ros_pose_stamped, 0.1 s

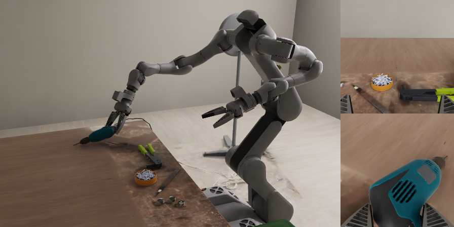R 732 -157 70, 54 37 -75, 55 -84 -1, 71. L 345 252 222, 94 -2 -34, -2 -100 0, 119. Camera 1059 1691 840, -32 -88 -34, -94 34 0
right_pose: {position: {x: 0.7320, y: -0.1571, z: 0.0698}, orientation: {x: -0.898, y: -0.266, z: -0.334, w: 0.105}}
right_gripper: {position: 0.0707}
left_pose: {position: {x: 0.3446, y: 0.2524, z: 0.2215}, orientation: {x: 0.817, y: -0.009, z: 0.576, w: 0.005}}
left_gripper: {position: 0.1187}

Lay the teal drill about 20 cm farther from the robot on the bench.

right_pose: {position: {x: 0.7448, y: -0.1549, z: 0.0652}, orientation: {x: -0.895, y: -0.267, z: -0.342, w: 0.103}}
right_gripper: {position: 0.0314}
